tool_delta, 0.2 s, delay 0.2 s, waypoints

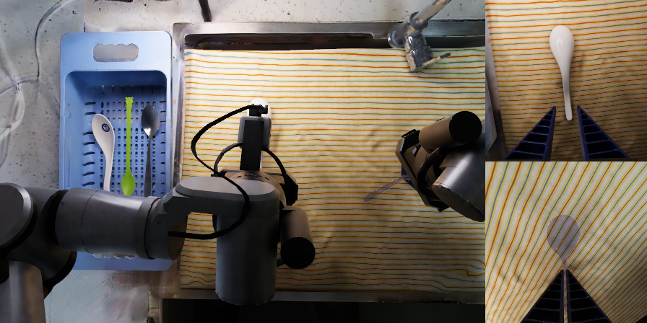R 231 853 7, 0 100 0, 49 -1 -87, 6. L -18 806 10, 2 95 30, 100 0 -7, 31. Camera 870, -5 100 4, 100 5 0

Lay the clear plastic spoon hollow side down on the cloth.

R494491451501500499494 L505499486493500496506
